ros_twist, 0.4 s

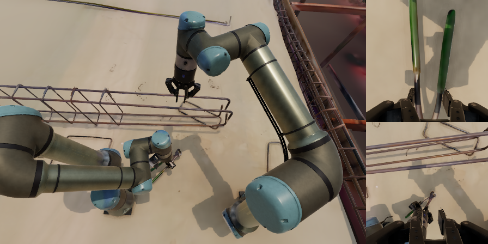R 348 43 433, -12 10 -99, -12 -99 -8, 28. L 196 117 53, 0 0 -100, 72 69 0, 47. Camera -108 21 1030, 50 1 -86, 4 -100 1

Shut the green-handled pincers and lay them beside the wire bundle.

right_twist: {linear: {x: 0.000, y: 0.000, z: 0.000}, angular: {x: 0.00, y: 0.00, z: 0.00}}
right_gripper: {position: 0.028}
left_twist: {linear: {x: 0.030, y: 0.032, z: 0.005}, angular: {x: 0.00, y: 0.00, z: 0.18}}
left_gripper: {position: 0.006}
